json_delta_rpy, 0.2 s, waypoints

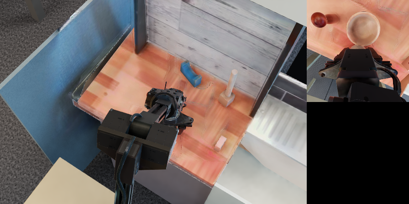R 290 82 30, 2 1 -100, 52 -86 0, 38. Camera -17 -84 897, 36 24 -90, 56 -83 0

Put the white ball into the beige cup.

{"arm": {"position": {"x": -0.4, "y": 0.2, "z": 18.2}, "rotation": {"roll": -0.3, "pitch": 0.7, "yaw": 0.1}, "grip": 0.00}}
